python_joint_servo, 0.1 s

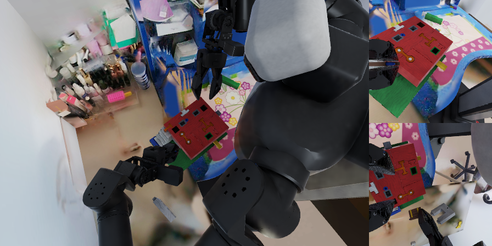R joints -25 -61 41 -136 -2 2 72, 238 -50 252, -21 62 -75, 64 67 37, 46. L joints -43 74 -72 -110 -17 -42 -41, 241 142 149, -20 -63 -75, -36 76 -54, 7. Camera 111 304 1000, 17 -30 -94, -86 -51 0
right.servo_j([-0.437, -1.066, 0.711, -2.372, -0.034, 0.030, 1.260])
right.gripper.move(0.046)
left.servo_j([-0.744, 1.290, -1.253, -1.927, -0.304, -0.741, -0.723])
left.gripper.move(0.007)

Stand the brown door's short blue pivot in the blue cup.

right.servo_j([-0.439, -1.053, 0.720, -2.369, -0.027, 0.033, 1.257])
right.gripper.move(0.048)
left.servo_j([-0.777, 1.171, -1.250, -1.891, -0.245, -0.821, -0.749])
left.gripper.move(0.000)
